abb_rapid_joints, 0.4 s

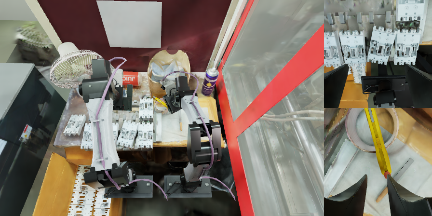R joints 6 99 70 -35 -17 -24, 376 -65 93, 39 33 -86, 57 -82 -5, 31. L joints 9 84 104 -86 6 9, 268 175 292, 42 -3 -91, -2 -100 2, 87. Camera -81 9 921, 49 -2 -87, 0 -100 2
T_ROB_R: MoveAbsJ [6.1,99.0,70.5,-35.4,-16.7,-24.3], vmax, fine, tool0;
T_ROB_R: g_MoveTo 30.6;
T_ROB_L: MoveAbsJ [9.2,84.0,103.9,-85.8,5.7,9.2], vmax, fine, tool0;
T_ROB_L: g_MoveTo 87.0;

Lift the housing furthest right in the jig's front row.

T_ROB_R: MoveAbsJ [5.3,97.0,69.5,-40.6,-8.3,-13.3], vmax, fine, tool0;
T_ROB_R: g_MoveTo 30.3;
T_ROB_L: MoveAbsJ [-2.2,70.4,82.1,-74.5,0.3,-1.8], vmax, fine, tool0;
